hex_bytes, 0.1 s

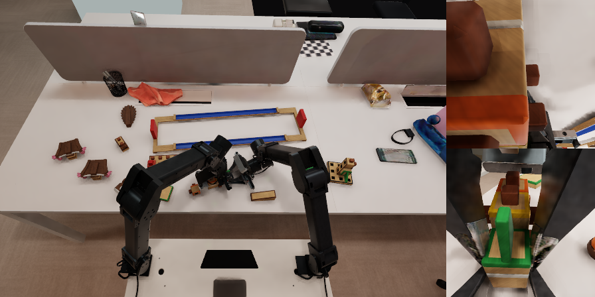R 38 894 416, -90 27 -35, -36 -1 93, 31. L 35 863 415, 36 92 13, -36 0 93, 31. Camera 915, 2 85 53, 100 -2 0

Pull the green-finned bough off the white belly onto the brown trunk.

8067FC7FD7F981B7F2FFF7F08017EF7F97EE803FFF
